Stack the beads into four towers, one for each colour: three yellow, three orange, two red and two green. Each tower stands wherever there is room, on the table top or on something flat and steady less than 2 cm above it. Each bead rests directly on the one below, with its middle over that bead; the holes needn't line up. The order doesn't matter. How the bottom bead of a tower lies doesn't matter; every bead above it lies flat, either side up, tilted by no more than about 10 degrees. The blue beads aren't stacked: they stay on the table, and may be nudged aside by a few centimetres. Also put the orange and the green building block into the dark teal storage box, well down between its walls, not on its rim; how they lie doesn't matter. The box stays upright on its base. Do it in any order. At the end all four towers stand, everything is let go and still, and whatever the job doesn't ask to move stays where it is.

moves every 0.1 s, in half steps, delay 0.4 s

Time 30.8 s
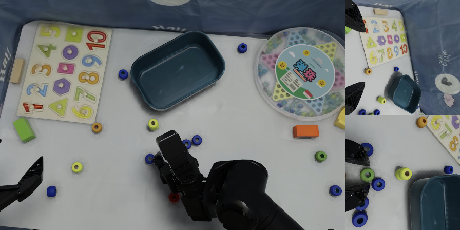C575 R497718284475583550589500545031e580657207 L425666279529559576593502463093e421626148

R500482500
R500464500
R496436504
R496422502
R494414505
R494416505e489498529
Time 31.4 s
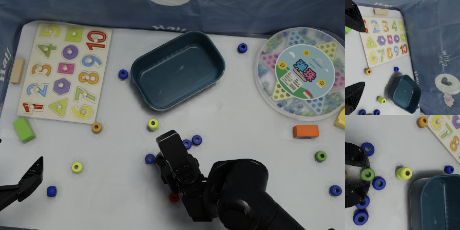C575 R498716284475583549589499546027e579657208 L425666279529559576593502463093e421626148

R496448504e503494526
R501482508
hold
hold
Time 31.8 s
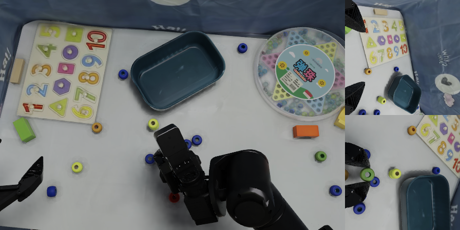C575 R497701283475583549589500546027e575658209 L425666279529559576593502463093e421626148

R502500502e500500498
R507500509500504504490e501502492
R516500518501508508490e502502482
R529502523499512510490e501504472
R543504530499516510490e502504466
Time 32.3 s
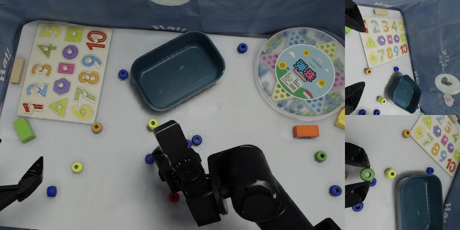C575 R497697284475583550589500546027e575657211 L425666279529559576593502463093e421626148

R556506536501518512490e502504458
R570510537501520512490e503504449
R590516533501522510490e504502443
R609520527501524508490e506500439
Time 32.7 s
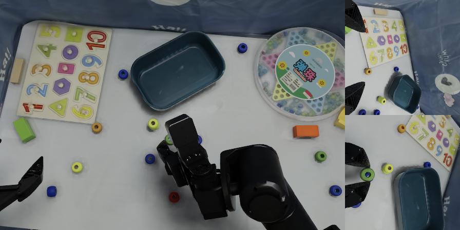C575 R501697288473581551591505540027e576658208 L425666279529559576593502463093e421626148

R628524517501524506490e505496435
R644526507500524502490e505494433
R654528492498524500490e505490433
R663526477498524496490e505488431
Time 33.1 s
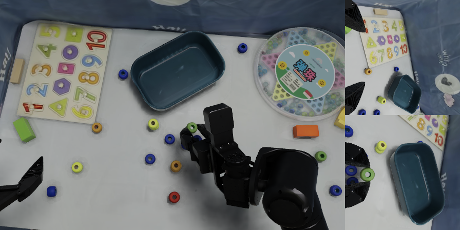C575 R517699296474578556595512528027e577658198 L425666279529559576593502463093e421626148

R669524462497522492490e505484431
R664518449495520492490e505482433
R659514439495518490490e506480439
R648508434495516490490e504478443
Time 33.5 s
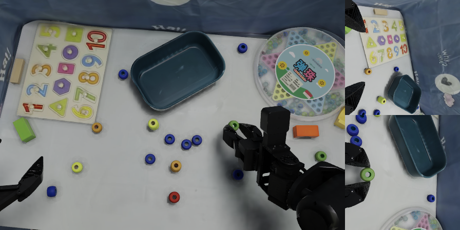C575 R546704297482578560598513513027e578657185 L425666279529559576593502463093e421626148

R629502430493514491490e503480449
R612498434493514491490e502480458
R591494444495510490490e502482466
R566496455495506492490e501486474
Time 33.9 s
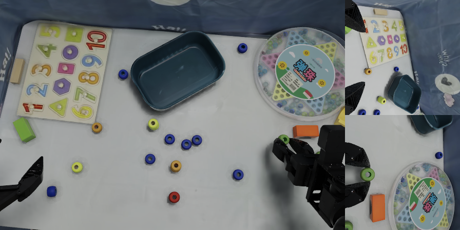C575 R578707288494580560600508500027e579653173 L425666279529559576593502463093e421626148

R537496472498504496490e500492484
R515498488e499496494
R504500496
hold
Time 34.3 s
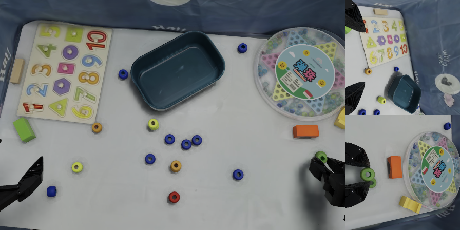C575 R599707276503582556600501493027e580650165 L425666279529559576593502463093e421626148

hold
hold
R499510510
R500518520
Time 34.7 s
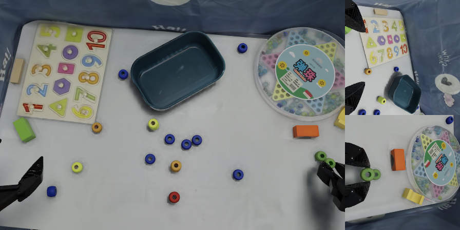C575 R602706274505583556600500491027e580649164 L425666279529559576593502463093e421626148

R498518524
R500514520
R500510516
R501510512e519498508
R501508512e521496508
R503506506
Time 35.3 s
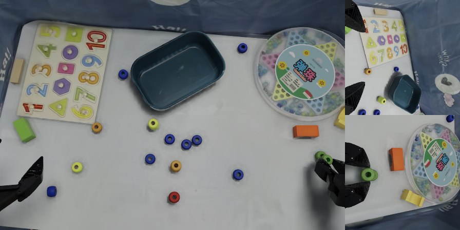C575 R602709277505583556600500491027e581650166 L425666279529559576593502463093e421626148

R498506504
R500508504
R500512504
R500508502500500500524
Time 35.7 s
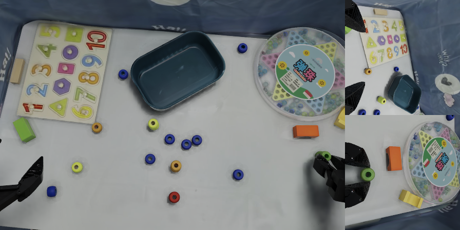C575 R602711279505583556600500491027e583650168 L425666279529559576593502463093e421626148

R500504502500500500524e516494498
R502500502500500500520e516494498
R504502496498500498508
R502502498
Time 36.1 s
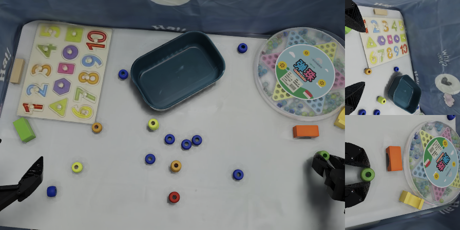C575 R602713279505583556600500491029e583650168 L425666279529559576593502463093e421626148

hold
hold
hold
hold
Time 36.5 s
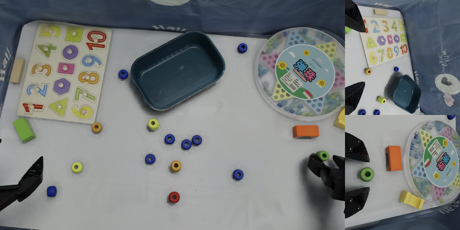C575 R602713280505583556600500491050e585649168 L425666279529559576593502463093e421626148

hold
hold
R500480500
R500460500
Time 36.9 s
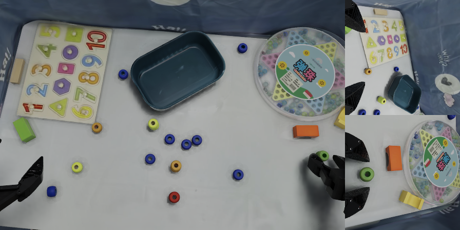C575 R602713280505583556600500491050e585649168 L425666279529559576593502463093e421626148

R493440531510496499527
R481438554516494498527
R476462561514494499521
R476488557512494501508e516502520
R481500546510496501500e518498514
R487504531506496499500
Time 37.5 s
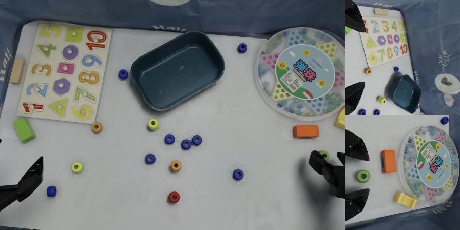C575 R601705282504581558600500493063e585650170 L425666279529559576593502463093e421626148

R488502521
R493508515504498500500
R497512514506498499500
R495518507
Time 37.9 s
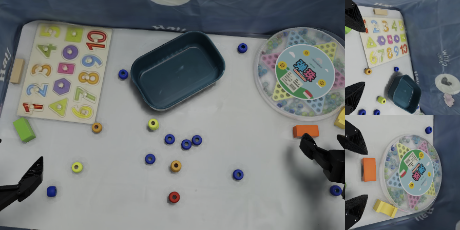C575 R596702293502576565600500496077e587651174 L425666279529559576593502463093e421626148

R496516502502498500500
R497510506
R498514502502498498500
R496510504
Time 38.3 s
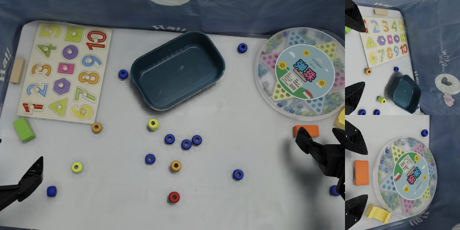C575 R595703297501574567600501498077e588651174 L425666279529559576593502463093e421626148

R496512502502498500500
R498508502
R500508498
hold
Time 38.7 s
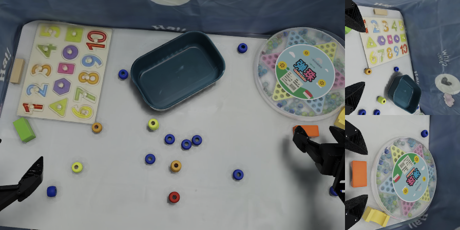C575 R594705298501572569600500499077e588651174 L425666279529559576593502463093e421626148

hold
hold
hold
hold
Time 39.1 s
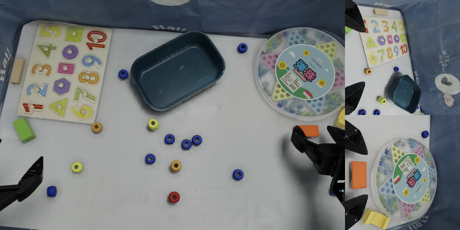C575 R594707299500572570600500499077e588650173 L425666279529559576593502463093e421626148

hold
R502526498
R502550498
R499556492
R497540494
R498522498498500500491
R498514498498500500491
R498504502500500500474
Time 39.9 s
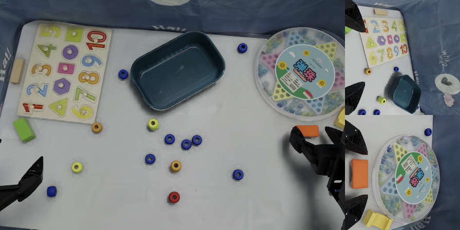C575 R594712299501571570600500500077e587650173 L425666279529559576593502463093e421626148

R498500502500500500478
R500498502502500502484
R500498502502500502490
R502502498500502500490
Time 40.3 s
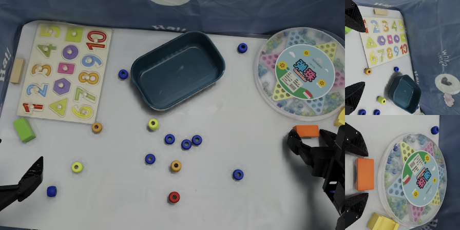C575 R594717298500572569600500500069e587651173 L425666279529559576593502463093e421626148

R500500500498502500490
R498474502
R498450502502498500490
R489416513504496500490
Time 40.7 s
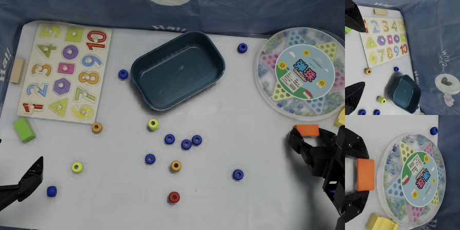C575 R594717299500572570600500500060e587650173 L425666279529559576593502463093e421626148

R480404516
R456398539504494498490
R435408551504492500490
R427438552504490502490
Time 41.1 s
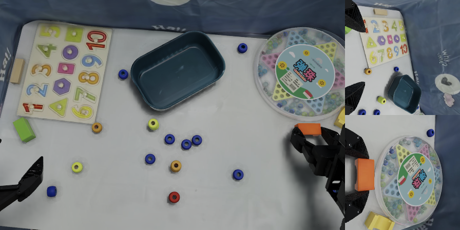C575 R593712299500572569600500500060e587650173 L425666279529559576593502463093e421626148

R435458551504492500490
R436474541502494500490
R455478531
R455488529502496500490e500502534
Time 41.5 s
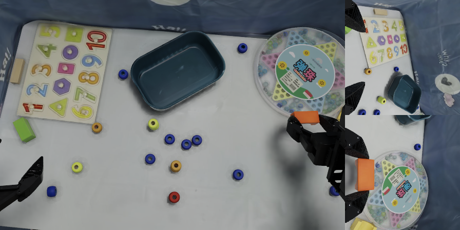C575 R583695304497573568600500505060e587654183 L425666279529559576593502463093e421626148

R447494534500494500490e499502544
R436494539500492500490
R457492529
R453494527500496502490
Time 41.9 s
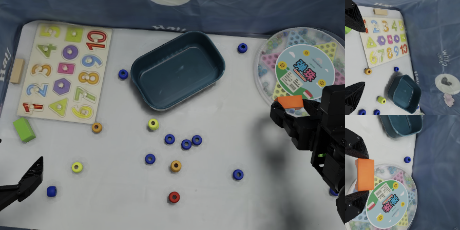C575 R573690311494572569600500508060e583656194 L425666279529559576593502463093e421626148

R447498534500496500490e496498541
R434498539500494500490e499496548
R460500526
R457498529502494500490
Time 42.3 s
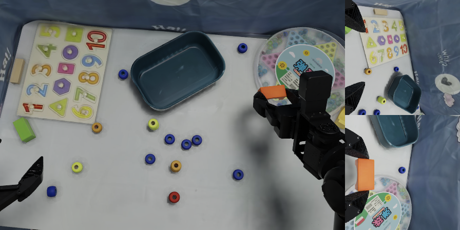C575 R562689317492572569599500512060e581657202 L425666279529559576593502463093e421626148

R445498534
R434498539500494500490
R455496527e506490538
R457496527500496500490e514486539
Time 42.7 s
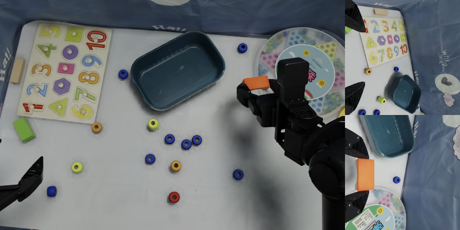C575 R553689323490572568599500515060e580657209 L425666279529559576593502463093e421626148

R455502533500494498490
R434500539500492500490
R457498527
R457500527500496500490e502486534
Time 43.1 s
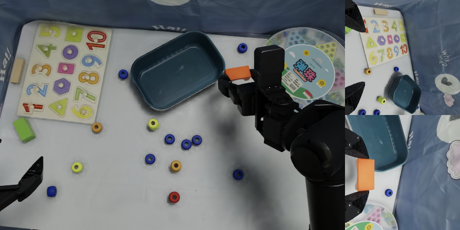C575 R542689330487572568598501518060e577656217 L425666279529559576593502463093e421626148

R449506533502496500490e503482544
R437508537500492498490
R458508522500494498490
R459508526502496500490
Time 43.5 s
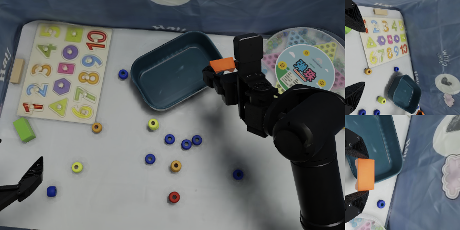C575 R532689336485572568598501521060e575654224 L425666279529559576593502463093e421626148

R453524531500496498490e490482537
R437528533498492500490e487476546
R464518522
R472528517500496498490
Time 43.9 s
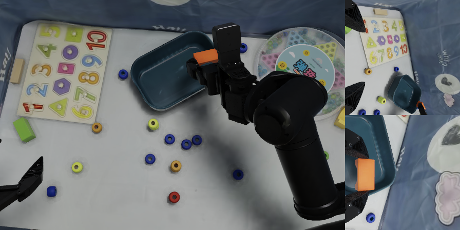C575 R522691342482572568597500525060e573651232 L425666279529559576593502463093e421626148

R466546522502496498490
R462556518500494498490
R477534508e500486522
R488528505e510486517
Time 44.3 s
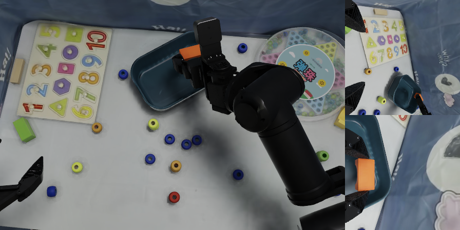C575 R513696347480572567596501528060e571648238 L425666279529559576593502463093e421626148

R499534508500498498490
R498540500
R498528504500498498490
R494516503
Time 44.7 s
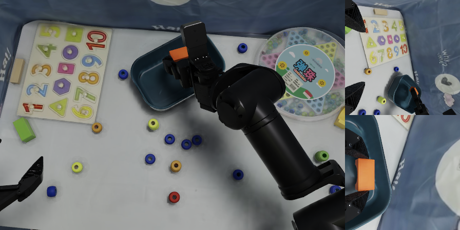C575 R507704350478572566595501530060e568646241 L425666279529559576593502463093e421626148

R496512502
R498512502e509492509
R498512500e511490511
R506512501
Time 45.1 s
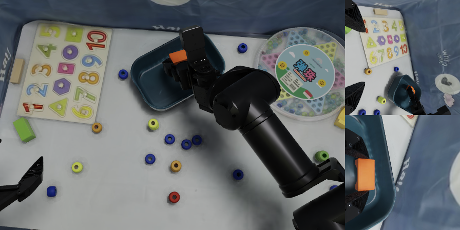C575 R507711351478572566595500532060e569645242 L425666279529559576593502463093e421626148

R502512500
R500510500
R498508500
R498506500500498500514
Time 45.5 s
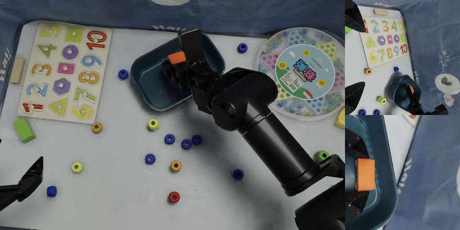C575 R506713351478572566595500532060e569644243 L425666279529559576593502463093e421626148

R498504500500498500514e511492509
R500500502500500500512e511492509
R506500503502500498505
hold
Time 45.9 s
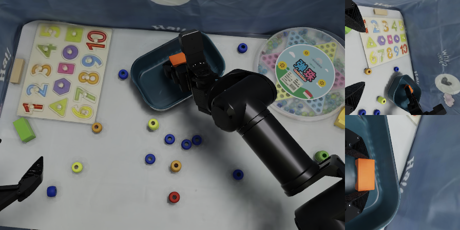C575 R506715351478572566595500532060e569644244 L425666279529559576593502463093e421626148

hold
hold
hold
R500476498 L506522497494490503460
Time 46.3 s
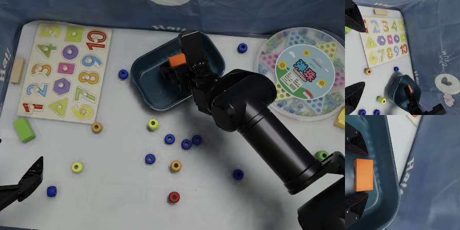C575 R506716351477572566595500533073e570643245 L425666279529559576593502463093e421626148

R500452498 L513544493488482503460
R502430504502506502500 L529556489486482499461e492502505
R508422503502512502500 L529562491486480499478e487504507
R506424499500512502500 L531566487484482502492
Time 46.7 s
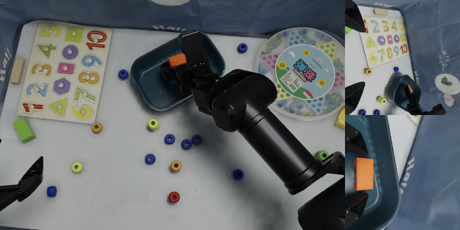C575 R506715351478572565595500533073e570643245 L425667279527560576594502465090e421626148

R517434490500514502500 L533566489486484499500
R529434487502516502500 L533566491488484499500e506526517
R534438480500516502500e523502490 L531570487486482497500e506526519
R521462490500510500500e520496498 L523546492490490497500
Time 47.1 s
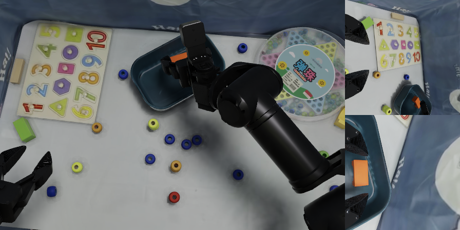C575 R508703350481572566596500527073e573643244 L427678277513568573598502480050e421628150

R533474487502510500500 L522542496492490497500
R547474473502514500500 L519556492488482499500e514528521
R561476466500516500500 L527568489486480497500e517532524
R536486478500510502500 L519542494492490499500
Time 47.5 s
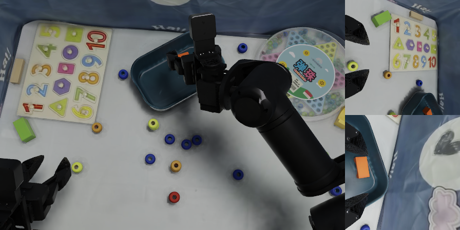C575 R513691347488572568599500517073e576644242 L432691275504574567600501492049e423633153

R540494478500510502500 L516534496492492497500
R553498468500514500500 L510538495490488499500
R567500463500518500500 L514544497490486497500e504520520
R540502476500512500500 L514530499496492496500e481506514
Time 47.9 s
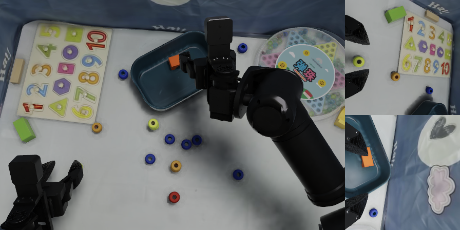C575 R522685342494572569600500508073e580645237 L435702273497579561600501504049e426638157

R540504476500510500500 L500512500
R545504471500512502500
R551506471498514500500 Le466494505
R540506476498512500500 Le457492509
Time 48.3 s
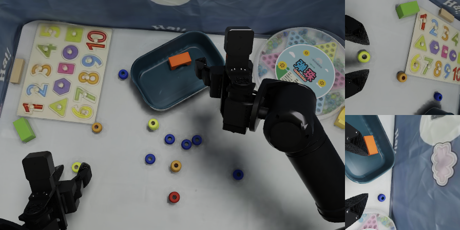C575 R532685336501572570600500499073e585648231 L437709272494583556599500512049e429642160

R523502488500506502500 L498504498
R519506488500504500500
R517508490500506500500 Le463492510
R517510490500506500500 Le455490511
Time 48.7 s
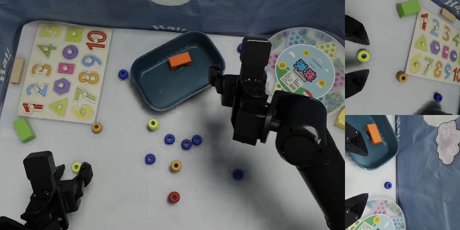C575 R541685331507572569600500490073e588649225 L437710272493582556599500512049e425641160

R515508492
R514506495500504500500
R512504495e495506488
R510504495500504500500 Le463490512
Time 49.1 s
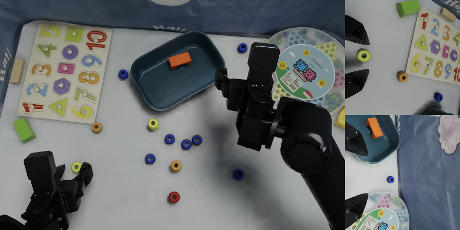C575 R545687329509572569599500487073e590650221 L438710272494583556599500512049e421640161

R506504495 Le461490512
R508504495500504500500
R508504497
R504502498
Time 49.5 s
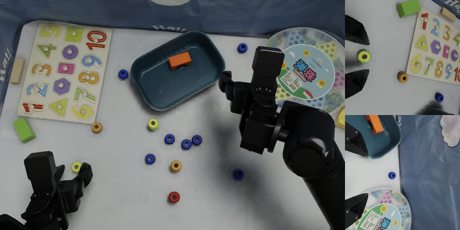C575 R548688328511572568599500485073e590650219 L438710272494583556599500512049e418639161

hold
hold
hold
hold
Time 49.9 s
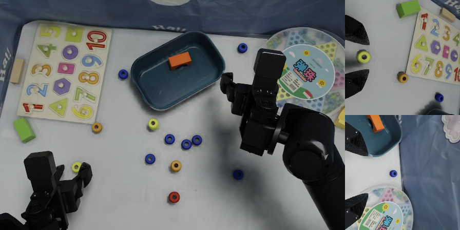C575 R549689327512572568599500483073e590651218 L437710272493583556599500512049e415638162

hold
hold
hold
L500518498
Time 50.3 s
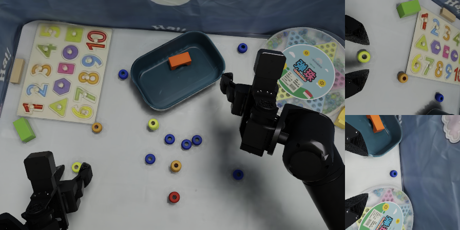C575 R549689327512572568599500483073e590651218 L437710272493583556599500512049e414638162

L500538498
L501542494
L502534496
L502520500498500500488
L502512502500500500488
L500504504500500500472e489498507
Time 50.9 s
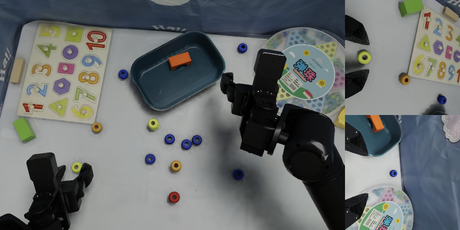C575 R549689327512572568598500483073e590651218 L437714272493583556599500512049e414638162

L500502500500500500478e488498505
L500498502500500500485
L502500500500500500491
L500498502500500500491
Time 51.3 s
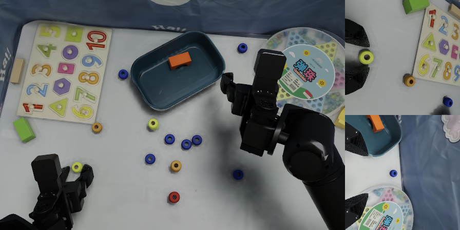C575 R549689327512572568598500483073e590651218 L437718272493583555599500512037e414638163

L500498502502500500491
L500476504
L504454500
L522430514
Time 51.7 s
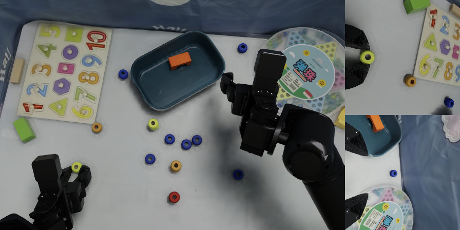C575 R549689327512572568598500483073e590651218 L437719271493583555599500512027e412638164

L540420522
L556434536
L560458540e523546552
L568472535e520544558
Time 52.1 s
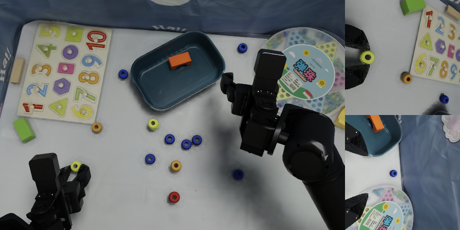C575 R549689327512572568598500483073e590651218 L438713271493583555599500512027e413639164

L544484522
L546492521
L557496524
L574494533e530536559
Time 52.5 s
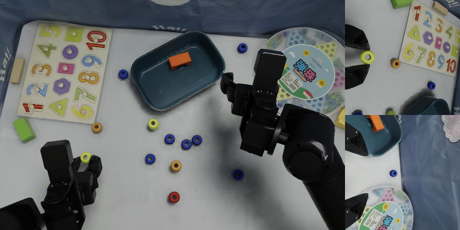C575 R549689327512572568598500483073e590651218 L449702277492583555599501513027e419646170

L548496521e505520544
L548498521
L557502526
L576500532
